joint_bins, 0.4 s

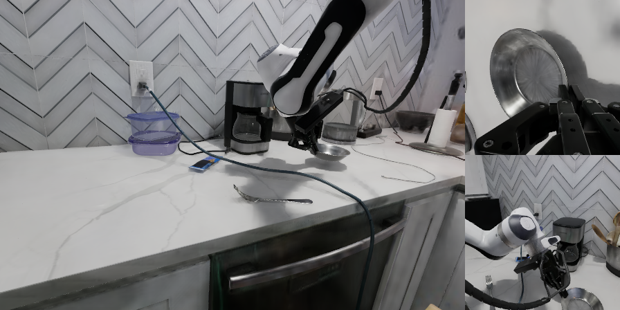R joints -12 12 -7 -119 -47 129 20, 531 -308 57, -8 -60 -80, 12 79 -60, 3. Camera 52 327 269, 79 -53 -31, -54 -84 5

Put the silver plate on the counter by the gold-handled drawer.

140 121 136 129 138 104 144 0
